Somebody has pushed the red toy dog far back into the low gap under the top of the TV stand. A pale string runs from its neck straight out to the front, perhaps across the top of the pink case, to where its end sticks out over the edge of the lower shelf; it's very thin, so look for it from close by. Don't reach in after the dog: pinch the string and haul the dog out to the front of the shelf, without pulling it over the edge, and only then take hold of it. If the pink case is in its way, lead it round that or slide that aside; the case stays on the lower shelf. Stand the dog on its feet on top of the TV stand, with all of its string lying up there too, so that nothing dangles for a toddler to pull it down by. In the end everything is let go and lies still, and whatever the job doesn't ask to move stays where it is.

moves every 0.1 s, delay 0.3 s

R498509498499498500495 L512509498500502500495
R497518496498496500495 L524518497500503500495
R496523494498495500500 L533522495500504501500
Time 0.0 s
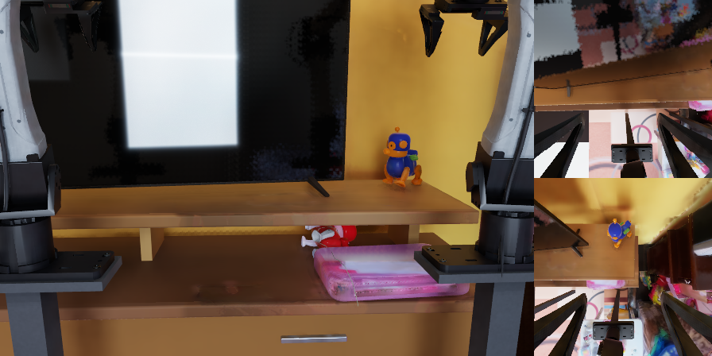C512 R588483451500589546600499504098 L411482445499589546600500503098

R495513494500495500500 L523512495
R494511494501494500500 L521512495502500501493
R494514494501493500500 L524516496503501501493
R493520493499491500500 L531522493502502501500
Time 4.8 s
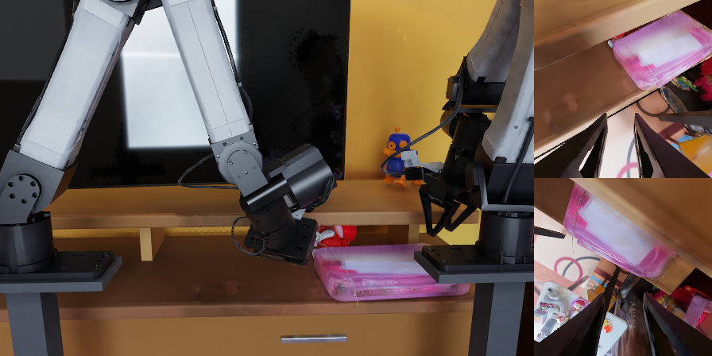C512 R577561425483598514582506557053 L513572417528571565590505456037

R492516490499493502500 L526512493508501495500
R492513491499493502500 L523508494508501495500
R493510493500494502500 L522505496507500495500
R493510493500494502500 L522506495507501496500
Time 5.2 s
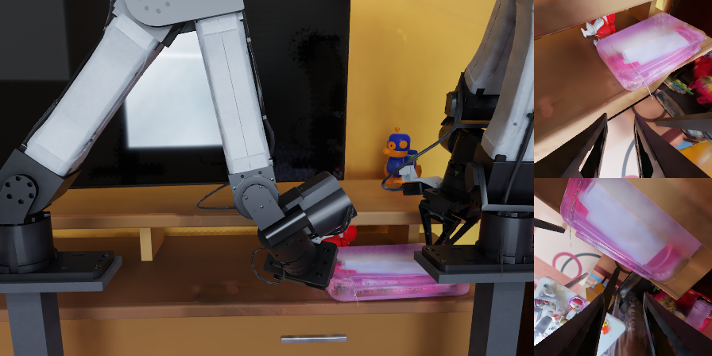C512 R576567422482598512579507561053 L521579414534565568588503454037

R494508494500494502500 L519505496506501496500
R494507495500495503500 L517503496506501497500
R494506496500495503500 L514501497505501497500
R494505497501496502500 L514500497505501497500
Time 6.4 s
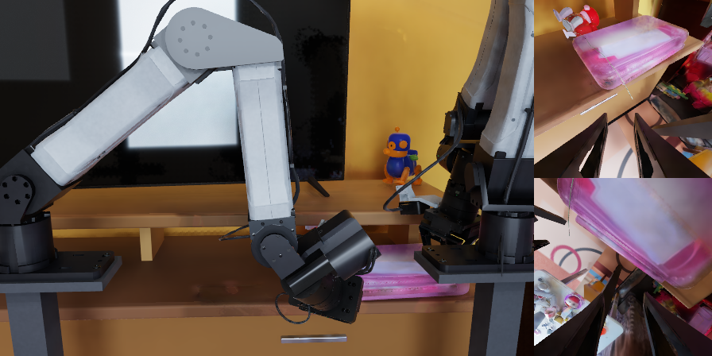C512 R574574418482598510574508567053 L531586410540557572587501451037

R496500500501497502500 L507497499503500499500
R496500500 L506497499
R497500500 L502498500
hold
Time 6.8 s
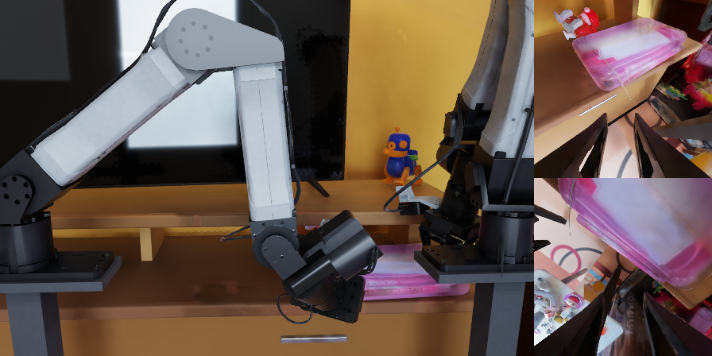C512 R574574418481598510574508567053 L532586410541556572587501451037

hold
hold
hold
hold
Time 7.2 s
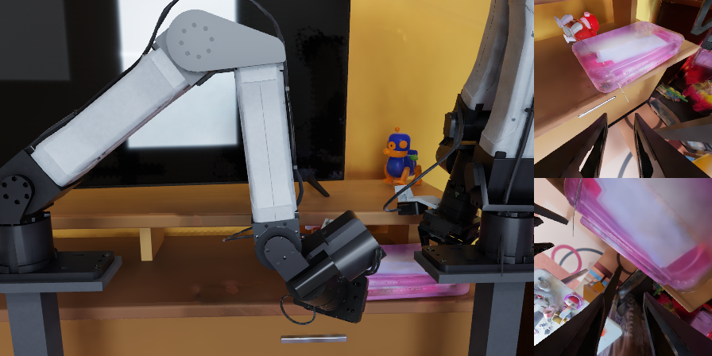C512 R573574418480597510572508569053 L533585410541555573587501451037

L506502506497498501495
L511503511495495502495
L513505515492493503493
L511506517491493501495
L507507514491494500500
L504509510493496500500
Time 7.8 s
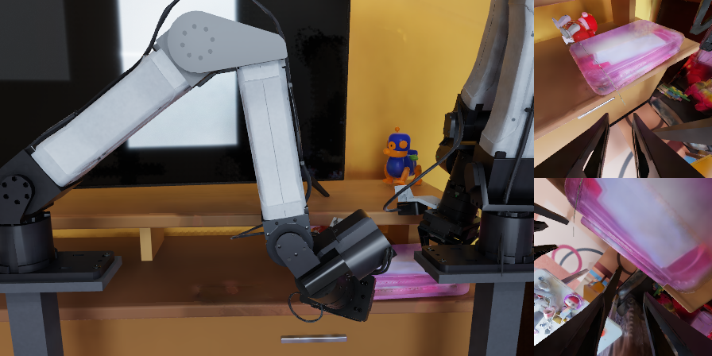C512 R573574418479597510572508569053 L536585411538556573588504452031

L503511507494498500500
L501512507495499500500
L500512508496499500500
L500511508496499500500
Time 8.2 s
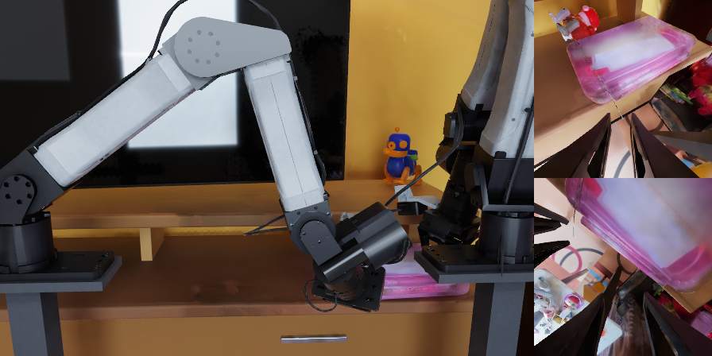C512 R573574418479597510572508569053 L539586415533560573590502457028

L502510508497499500500
L502507507497500499500
L501505505497500500472
L500504503497500500472
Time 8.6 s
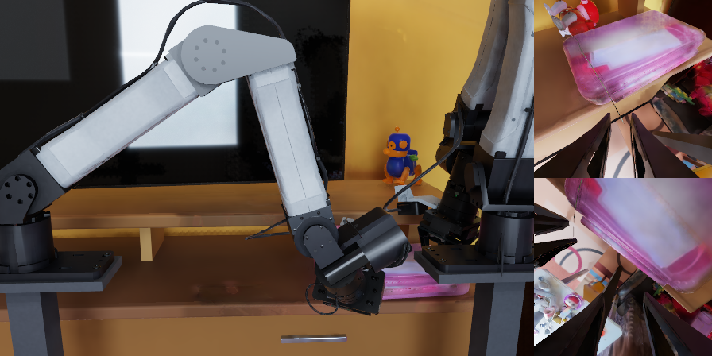C512 R573574418479597510572508569053 L539588417532561572591503458028

L500504502497500500492
L499505502
L498505502
L498504502
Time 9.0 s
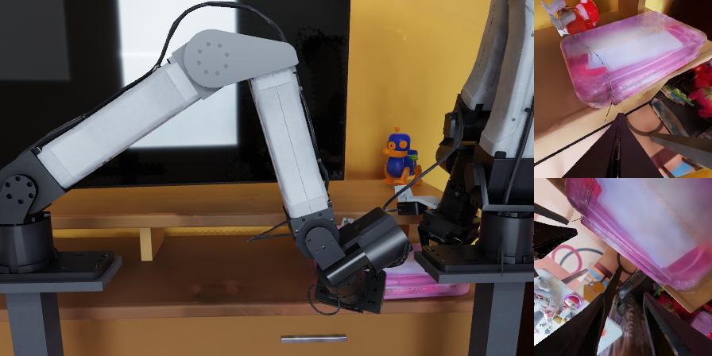C512 R573574418479597510572508569053 L540589418532561572591501458000

L499503501
L499502500
hold
hold
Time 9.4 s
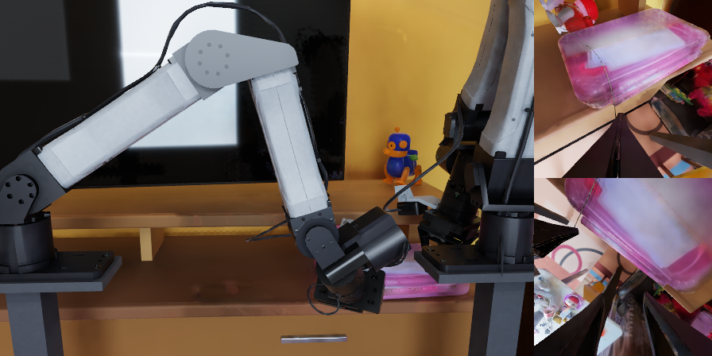C512 R573574418479597510572508569053 L540590419533562571591501458000

hold
hold
hold
hold
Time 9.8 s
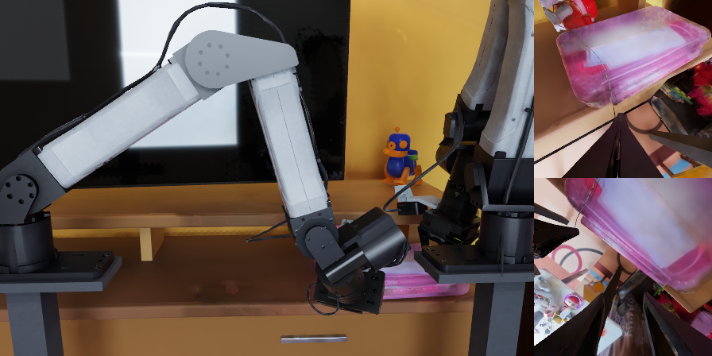C512 R573574418479597510572508569053 L540590418533563571591501458000

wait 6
L498496496
L496492492
L494489490501500500514
L493485489501500499509
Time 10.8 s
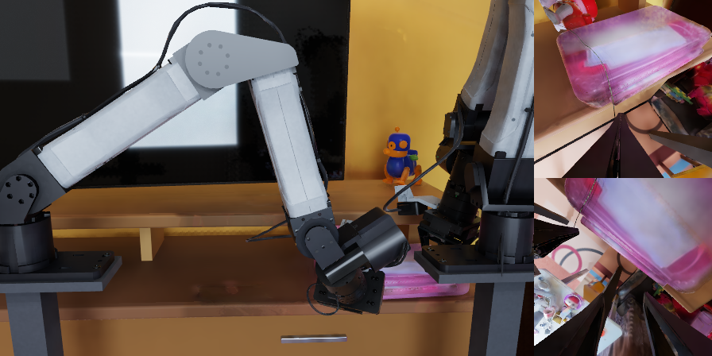C512 R573574418479597510572508569053 L540590418532563571591501458000

L494484490501500499526
L498480492502500498519
L501479495502500497510
L501480496502500497500
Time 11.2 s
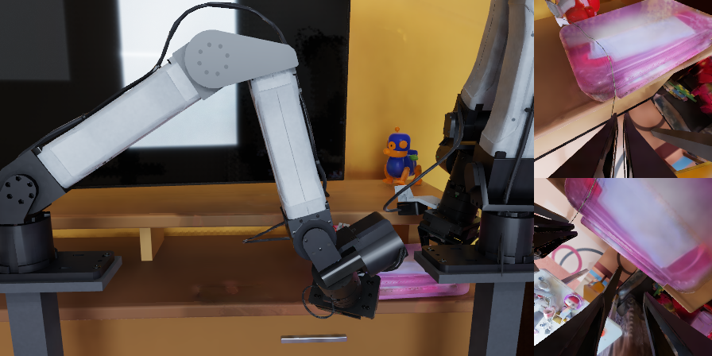C512 R573574418479597510572508569053 L537592417530565570591503458015

L501482496502500497500
L501483496502501498500
L501483496502501498500
L501483497502501498500
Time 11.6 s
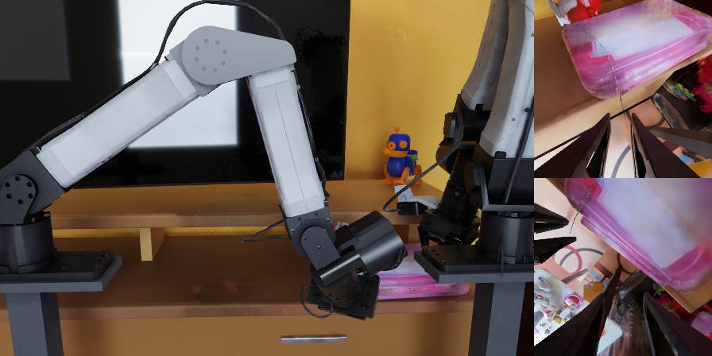C512 R573574418479597510572508569053 L537591416530565570591502459029

L503485498502500497500
L502491499
L499497500
hold
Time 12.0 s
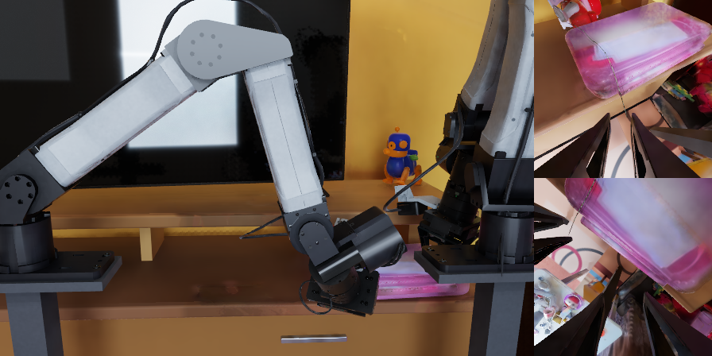C512 R573574418479597510572508569053 L537588416531564570591501458029

hold
L502499500
L502499500
L502499500
